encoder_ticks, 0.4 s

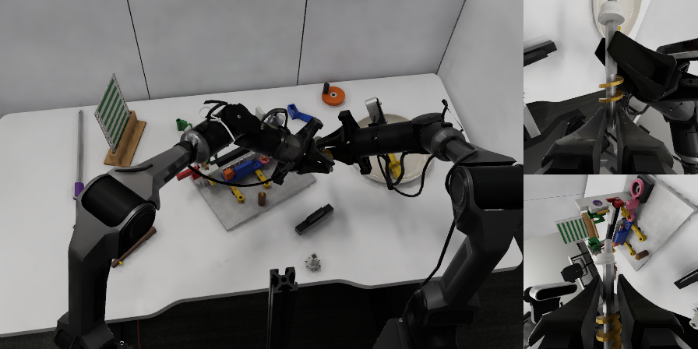R joints -1 93 -52 74 59 -16, 345 -153 194, 32 80 -50, -39 -37 -84, 19. L joints -43 113 -93 -57 49 -31, 281 -141 228, -6 -82 -56, 35 -55 76, 11. Camera -291 43 1039, 57 -6 -82, -10 -99 0
2034,3112,1452,2895,2715,1864,19,1555,3339,987,1397,2602,1693,11

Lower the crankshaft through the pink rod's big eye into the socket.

2034,3113,1452,2896,2716,1859,0,1555,3339,987,1397,2602,1693,24
